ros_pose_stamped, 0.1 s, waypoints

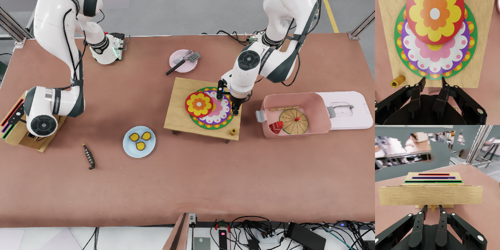R 555 -690 224, -28 -67 -68, -92 38 0, 36. L 479 245 197, 3 6 -100, -98 18 -2, 51. Camera 869 35 1046, -34 -2 -94, 0 100 -2
right_pose: {position: {x: 0.5547, y: -0.6899, z: 0.2242}, orientation: {x: 0.510, y: -0.763, z: 0.221, w: 0.331}}
right_gripper: {position: 0.0364}
left_pose: {position: {x: 0.4787, y: 0.2448, z: 0.1973}, orientation: {x: -0.640, y: 0.768, z: 0.015, w: 0.033}}
left_gripper: {position: 0.0506}

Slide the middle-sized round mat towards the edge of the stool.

right_pose: {position: {x: 0.5550, y: -0.6897, z: 0.2251}, orientation: {x: 0.509, y: -0.761, z: 0.222, w: 0.334}}
right_gripper: {position: 0.0356}
left_pose: {position: {x: 0.4756, y: 0.2489, z: 0.1979}, orientation: {x: -0.638, y: 0.769, z: 0.012, w: 0.013}}
left_gripper: {position: 0.0498}
